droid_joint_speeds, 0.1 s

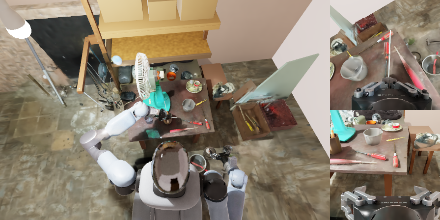R joints -113 77 72 135 20 -32 -38, 295 -334 115, 79 21 -58, 24 -97 -3, 103. L joints -2 -42 39 -99 -18 18 49, 503 -2 156, 19 -68 -71, -91 15 -39, 3. Camera -110 8 1353, 49 3 -87, 5 -100 -1

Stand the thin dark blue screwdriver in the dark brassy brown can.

[0.00, 0.00, 0.00, 0.00, 0.00, 0.00, 0.00, 0.00, 0.10, -0.01, 0.06, 0.20, 0.06, -0.21, -0.05, 1.00]
